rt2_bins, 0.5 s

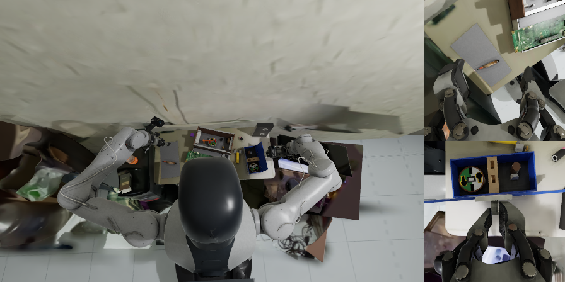R 355 -375 54, -5 69 -72, 100 7 0, 10. L 433 260 206, 21 -36 -91, -51 -83 21, 77. Camera 70 -22 1280, 31 0 -95, -5 -100 -2

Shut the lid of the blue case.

0 127 133 132 109 126 133 199 128 128 128 128 128 128 91
